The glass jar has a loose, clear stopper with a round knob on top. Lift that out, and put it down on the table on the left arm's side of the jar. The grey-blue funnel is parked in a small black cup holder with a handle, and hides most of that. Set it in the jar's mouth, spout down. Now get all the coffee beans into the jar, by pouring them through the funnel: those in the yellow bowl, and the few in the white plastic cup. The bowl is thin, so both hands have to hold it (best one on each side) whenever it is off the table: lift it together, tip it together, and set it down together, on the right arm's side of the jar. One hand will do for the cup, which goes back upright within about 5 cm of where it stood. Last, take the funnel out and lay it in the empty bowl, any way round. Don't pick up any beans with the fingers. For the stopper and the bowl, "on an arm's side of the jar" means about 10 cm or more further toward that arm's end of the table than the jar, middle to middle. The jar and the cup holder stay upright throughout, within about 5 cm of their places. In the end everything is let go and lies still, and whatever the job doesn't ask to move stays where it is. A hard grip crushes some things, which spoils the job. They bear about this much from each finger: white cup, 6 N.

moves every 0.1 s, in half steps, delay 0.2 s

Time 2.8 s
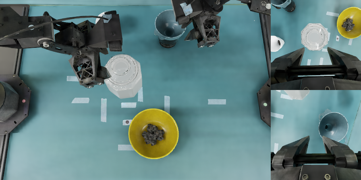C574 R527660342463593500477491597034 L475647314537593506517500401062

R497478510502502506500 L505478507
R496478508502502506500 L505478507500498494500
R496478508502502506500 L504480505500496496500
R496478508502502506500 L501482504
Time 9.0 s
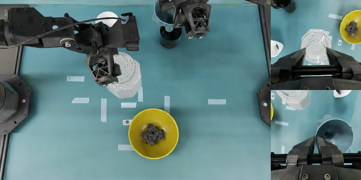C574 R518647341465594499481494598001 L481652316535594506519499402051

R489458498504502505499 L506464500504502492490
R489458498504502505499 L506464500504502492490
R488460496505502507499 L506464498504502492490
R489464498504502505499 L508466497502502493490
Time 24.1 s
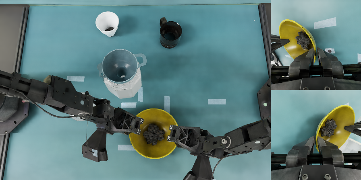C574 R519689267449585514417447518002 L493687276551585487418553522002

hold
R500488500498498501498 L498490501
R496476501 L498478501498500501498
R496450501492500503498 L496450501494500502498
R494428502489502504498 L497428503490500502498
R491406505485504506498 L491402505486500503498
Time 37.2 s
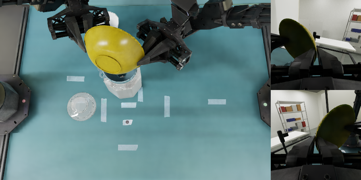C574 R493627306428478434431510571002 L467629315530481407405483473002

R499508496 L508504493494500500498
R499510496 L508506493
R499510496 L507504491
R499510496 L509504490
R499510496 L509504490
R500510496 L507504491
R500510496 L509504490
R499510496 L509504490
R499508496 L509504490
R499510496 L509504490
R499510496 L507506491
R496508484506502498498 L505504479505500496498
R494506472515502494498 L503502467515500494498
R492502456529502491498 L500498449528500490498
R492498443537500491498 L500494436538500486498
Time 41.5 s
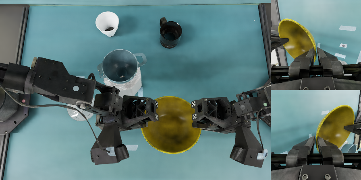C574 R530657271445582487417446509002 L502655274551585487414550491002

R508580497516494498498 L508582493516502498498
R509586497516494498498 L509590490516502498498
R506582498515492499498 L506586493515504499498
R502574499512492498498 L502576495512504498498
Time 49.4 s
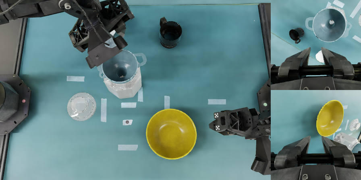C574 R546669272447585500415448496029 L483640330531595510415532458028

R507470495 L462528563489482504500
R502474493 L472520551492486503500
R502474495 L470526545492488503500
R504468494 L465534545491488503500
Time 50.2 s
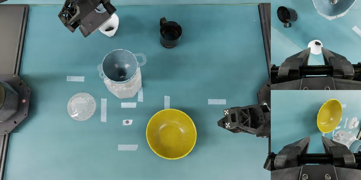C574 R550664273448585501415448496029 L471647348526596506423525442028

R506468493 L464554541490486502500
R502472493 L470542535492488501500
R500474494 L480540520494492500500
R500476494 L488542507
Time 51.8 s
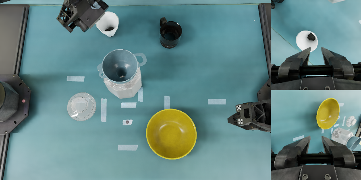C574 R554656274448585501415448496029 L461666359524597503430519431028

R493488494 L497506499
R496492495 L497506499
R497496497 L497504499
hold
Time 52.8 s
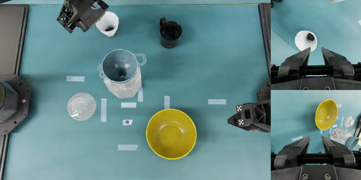C574 R553655273447585500415447496029 L461667359524597502431518430028

L506534504
L508528504
L510526503
L509526501
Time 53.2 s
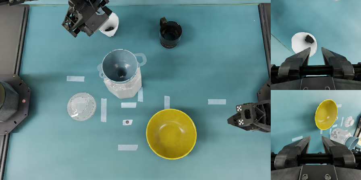C574 R553655273447585500416447496029 L462675359523597502432518429028

L508522499
L508516499
L508516497
L509516497
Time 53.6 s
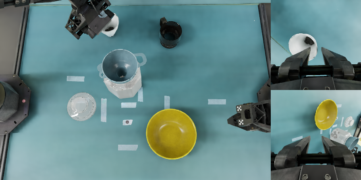C574 R553655273447585500416447496029 L462679360523597502432518429028

L509514497
L509514495
L508506493501506497500
L506502493
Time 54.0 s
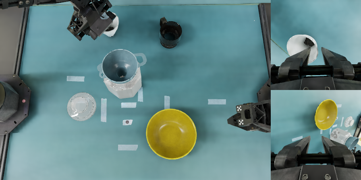C574 R553655273447585500416447496029 L463682361523597502432518428028

L507498495
L505498496
L504498494
L503498497
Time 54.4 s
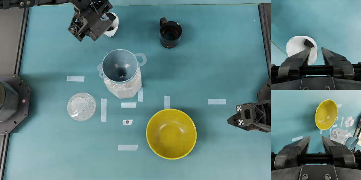C574 R553655273447585500416447496029 L463683360524597502432518429028

L503498497
hold
hold
hold
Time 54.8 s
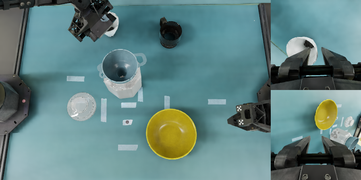C574 R553655273447585500416447496029 L464683360524597502431518430028

hold
L501498502500500500477
L501498502500500500477
L500498500500500500487
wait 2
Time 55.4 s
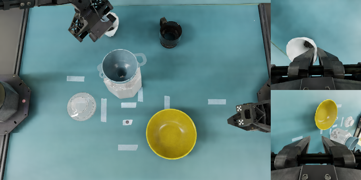C574 R553655273447585500416447496029 L464683360524597502431518430003

hold
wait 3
L501476502500496500500
L501450502500494500500
L504406500502488499500
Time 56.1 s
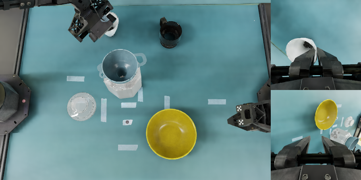C574 R553655273447585500416447496029 L464683360524597501431518430002

L508376499504486499500
L512360493501482497500
L514358486499480498500
L515358477497476499500
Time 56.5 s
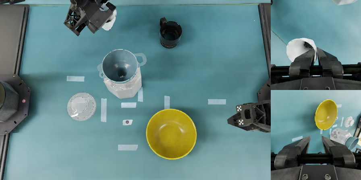C574 R553655273447585500416447496029 L464669359523597502436517425001

L518360468498476501500
L524366450494472500500
L526372439492468501500
L520416456494480500500
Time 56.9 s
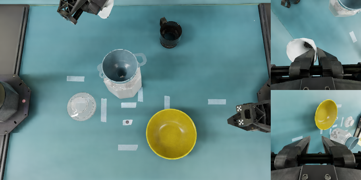C574 R553655273447585500416447496029 L466646355521598503449514415001

L510458481499492498500
L503484501
L500490506
L500490506
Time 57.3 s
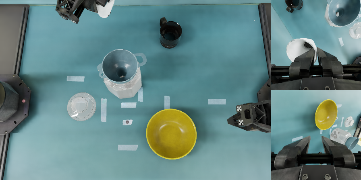C574 R553655273447585500416447496029 L469634347519598502457510410001

L501490508
L500490506
L500494506
L500496504
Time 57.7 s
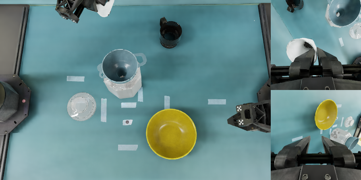C574 R553655273447585500416447496029 L469633347520598502458511410001

hold
hold
hold
hold
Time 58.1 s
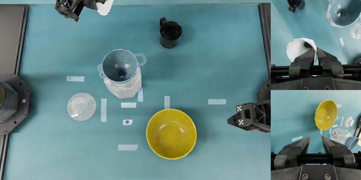C574 R553655273447585500416447496029 L469633348521598503459512410001

hold
L509478473494490502500
L520458446489478504500
L529456423487476505500
L534470413485478506500
L533480415486478507500
L523494447489488506500
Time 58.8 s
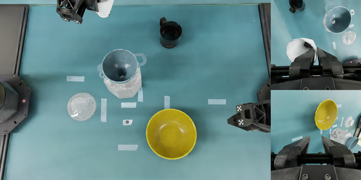C574 R553655273447585500416447496029 L471626342520598502471507405001

L524506444488488507500
L528510436486484507500
L533510422484480508500
L526512437488490507500
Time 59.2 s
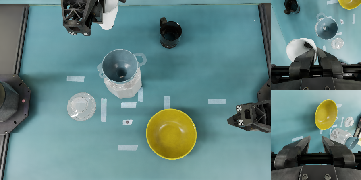C574 R553655273447585500416447496029 L475621329519598497486500401001

L526514437485488506500
L527516435481482507500
L529516429481482507500
L532520420475484507500
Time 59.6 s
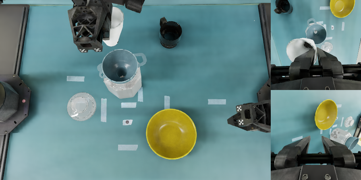C574 R553655273447585500416447496029 L479621318518598491498491400001

L533524415470482507500
L526522439476488505500
L525524446474490503500
L525530446467488504500
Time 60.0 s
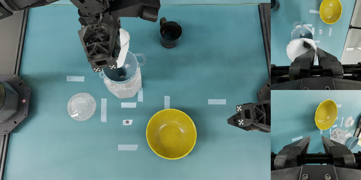C574 R553655273447585500416447496029 L484622306518596480511477403001

L517530460474490505500
L513536465470492505500
L512542468465492502500
L509538478471494502500
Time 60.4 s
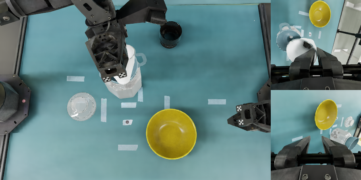C574 R553655273447585500416447496029 L487624298521592466518462409001

L506536487470494500500
L503538490468498499500
L502536495470498498500
L499532498474498499500
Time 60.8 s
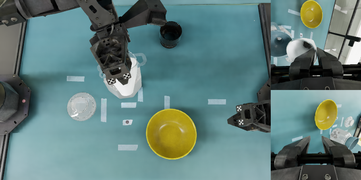C574 R553655273447585500416447496029 L489628294524584451521446418001

L499530498476500498500
L497530499476502498500
L498530501476502498500
L498532501481502501500
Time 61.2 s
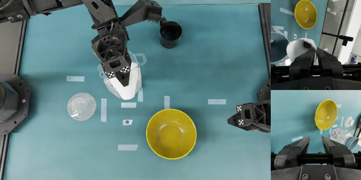C574 R553655273447585500416447496029 L489631294528575440521434427001

L499528498488502502500
L499522496492502503500
L499520496495502504500
L499522496497504503500
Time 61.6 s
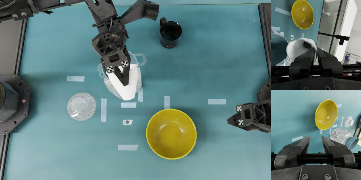C574 R553655273447585500416447496029 L489632295529569434520428433001

L499520496
L499518496
L499514496
L499510498
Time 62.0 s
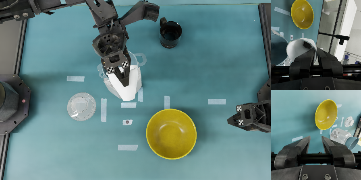C574 R553655273447585500416447496029 L489633294529569433519428434001

L499504498
hold
hold
hold
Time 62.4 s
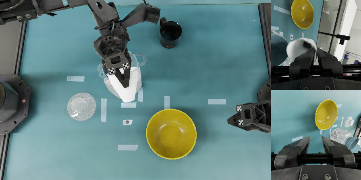C574 R553655273447585500416447496029 L489635294528569433520427434001

L496496508484500497500
L494492517469500492500
L491490529460498489500
L493488533458496490500
L492490531458498490500
L493492526458500490500
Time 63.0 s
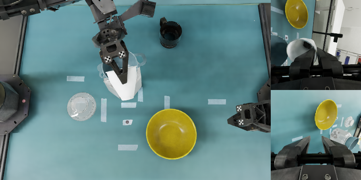C574 R553655273447585500416447496029 L488634296530557423516418445001

L493490522462500490500
L492490520465500492500
L495488515471500491500
L497488514474500493500
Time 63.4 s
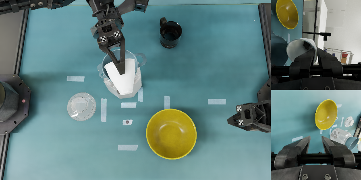C574 R553655273447585500416447496029 L487633301534533412511406469001

L497488514476500494500
L496490512476500494500
L494490513478500493500
L494490513478500493500
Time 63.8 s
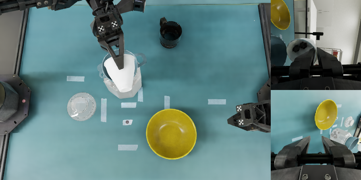C574 R553655273447585500416447496029 L486631303535517408507402484001

L495490515478500493500
L494488513476500494500
L494486513476500494500
L495486515478500493500
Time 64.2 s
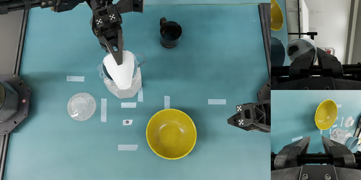C574 R553655273447585500416447496029 L485630305535504407504400497001

L495486515478500493500
L493488515478500493500
L493488515478500493500
L493488515478500493500
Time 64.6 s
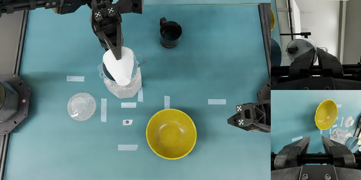C574 R553655273447585500416447496029 L485628308536491407501401510001

L495488515478500493500
L495486515478500493500
L493484515478500493500
L493484515476500494500
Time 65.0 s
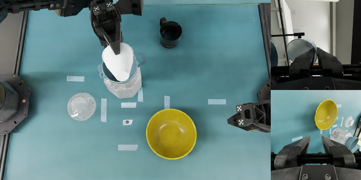C574 R553655273447585500416447496029 L485626310535478409497403523001

L493490509483502495500
L495494504492502496500
L496496501
L496496501
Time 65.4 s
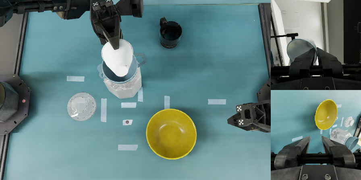C574 R553655273447585500416447496029 L484625312535467412494406533001

L498496501
L497496499
L498496501
hold
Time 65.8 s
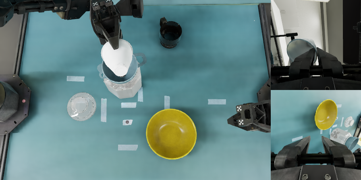C574 R553655273447585500416447496029 L484625312534467412494406534001

hold
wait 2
L501500491510500503500
L505500483521500505500
L507496472535500508500
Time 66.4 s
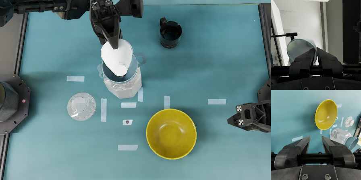C574 R553655273447585500416447496029 L484625312534467412494406533001

L507488461543500507500
L506486459550502507500
L506488457551504507500
L505492462551504505500
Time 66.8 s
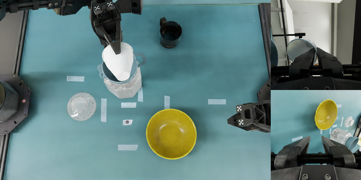C574 R553655273447585500416447496029 L485626309537485408501401516001

L503490467551504505500
L502492471551506505500
L500492477550506503500
L499494481552506502500
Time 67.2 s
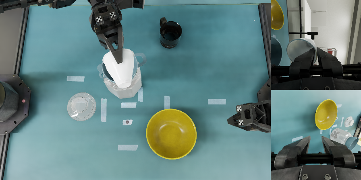C574 R553655273447585500416447496029 L486627305534514407507401487001

L499494485551506500500
L497492492551508500500
L497494497551510500500
L494496507551510498500
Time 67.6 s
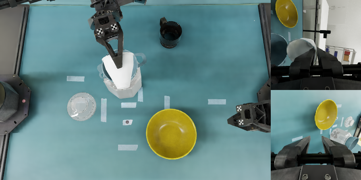C574 R553655273447585500416447496029 L485628303530538412509408463001

L492496512550512496500
R483488500493512498500 L491496521550512496500
R465478498488524496500 L488498526550514496500
R445464501483536495500 L485498533549516495500
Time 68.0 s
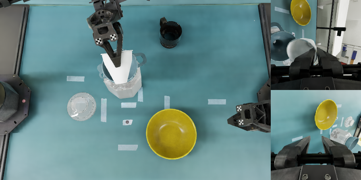C574 R553655273447585499415447496029 L484630306523564427508424436001

R435460503480544497500 L483500540548518493500
R431460504480546497500 L481500552548520491500
R428460507478546499500 L478500557548522491500
R427464510480544499500 L476502567546522492500
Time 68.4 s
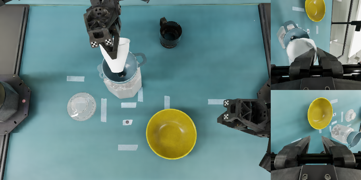C574 R544650273450587502415451518029 L481632313517581444500444417001

R426466513478544499500 L475504576545522490500
R450476510485528499500 L482496556533514490500
R449476512485528501500 L481502558531514491500
R444476515483534500500 L477508566533518492500
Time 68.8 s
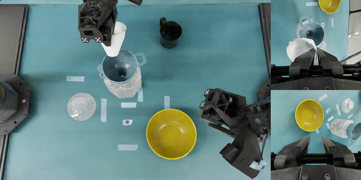C574 R532646274453588505421456543029 L477635323513592463485465408001

R451478516485530501500 L480508554528514494500
R449480519485530501500 L477514560528514496500
R441478520484532502500 L477520564531518493500
R449480519486528503500 L480518554528516494500
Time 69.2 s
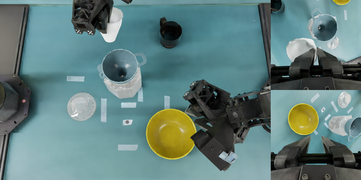C574 R524644277456589506429461559029 L474637333513596476474480406001

R450480525486530503500 L478522557528516494500
R445482525485532501500 L477532560530520493500
R450484525486530503500 L479530553525516493500
R451484529486528503500 L481536552525516493500
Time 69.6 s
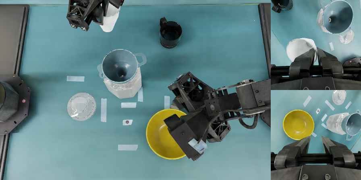C574 R515643280458590506440467573029 L471642343514598488462494408001

R451484529486530503500 L482546549525520493500
R450484531486530503500 L481550552526520495500
R450486533486530503500 L482558545521520494500
R452486533487528505500 L484564538519518495500
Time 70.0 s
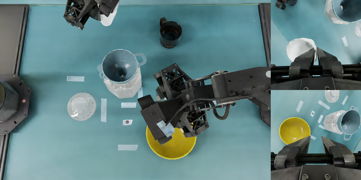C574 R506643284460591507454474585029 L468650351516599499451507413001

R453486534487530505500 L487572533518518496500
R465484528491522505500 L489554523512514498500
R466484530491522503500 L494562517508512499500
R462484531489522504500 L494572513504512500500
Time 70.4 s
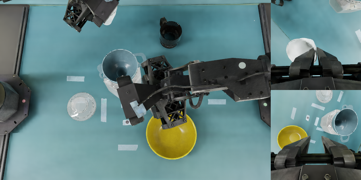C574 R499644289462592507466479592029 L466660357520598505442516420001

R462484535489524506500 L495576508503512501500
R468484533489522506500 L494568507502510499500
R480482520494514507500 L496544506
R482482521494514507500 L497536503502504499500
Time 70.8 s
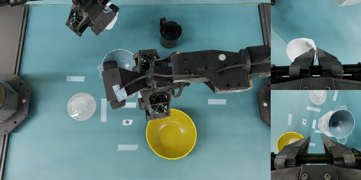C574 R492646294463593506479485597029 L465671359521598506435519426001

R479482523494514507500 L499532503501504502500
R477482525494516507500 L498534501501504502500
R482480526494514507500 L496530501
R484478521496512506500 L496528501501504502500
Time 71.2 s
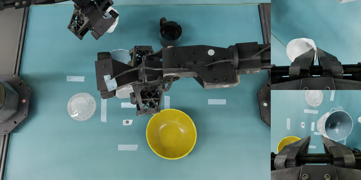C574 R489647297464593506487489598029 L465677359522597506433519428001

R485478518496510506500 L496524501
R487478518496510506500 L496524501
R487478518496510506500 L496524501501502502500
R487476518496510508500 L496520501
